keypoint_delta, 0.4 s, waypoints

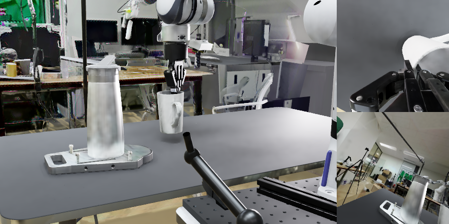R 22 198 1305, -1 100 -4, -38 -4 -92, 8. Camera 338, 0 19 98, 100 0 0

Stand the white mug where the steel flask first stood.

R484528498494501489503500503
